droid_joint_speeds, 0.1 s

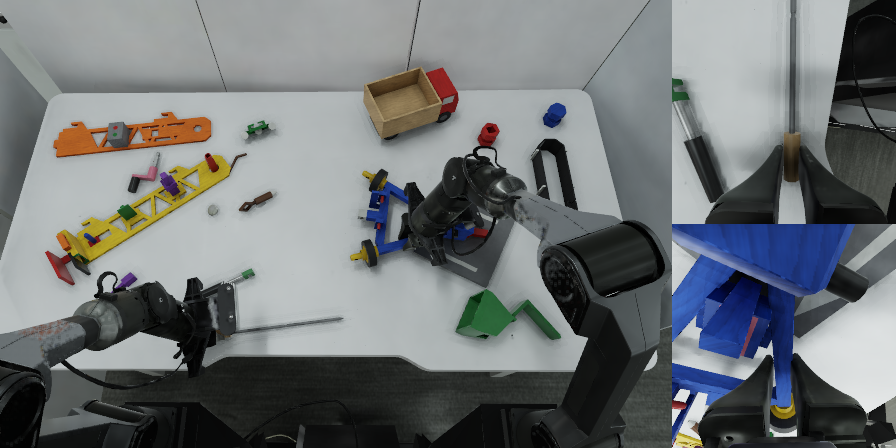R joints 21 117 -68 24 47 76, 322 -115 35, -8 31 -95, -96 -29 -2, 14. L joints -12 85 -18 -32 24 98, 156 217 25, 4 -23 -97, -99 -15 0, 13. Camera 2 -3 847, 40 2 -92, 1 -100 -2

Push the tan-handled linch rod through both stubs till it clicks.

[0.03, 0.08, -0.14, -0.09, -0.10, 0.60, 1.00, -0.13, -0.44, -0.02, 0.42, 0.15, -1.03, 1.00]
